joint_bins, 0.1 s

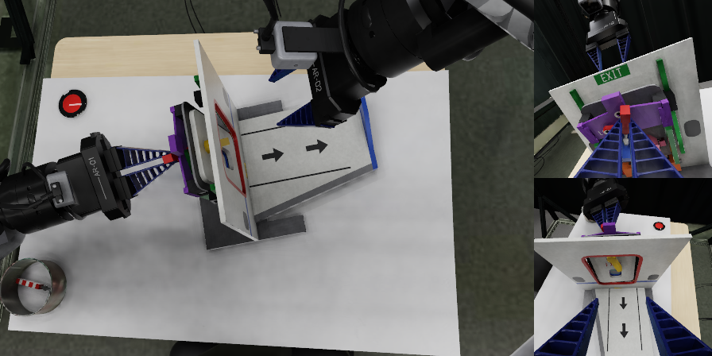R joints -84 -68 97 -78 24 -59 -14, 382 -135 275, -15 74 -65, 98 20 0, 61. L joints -14 43 -43 -83 162 48 -116, 317 24 226, 28 -96 4, -90 -28 -34, 10. Camera 155 -203 856, 21 13 -97, 3 -99 -13

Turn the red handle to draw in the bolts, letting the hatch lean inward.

128 128 128 128 128 128 128 147 128 125 130 135 130 136 131 0
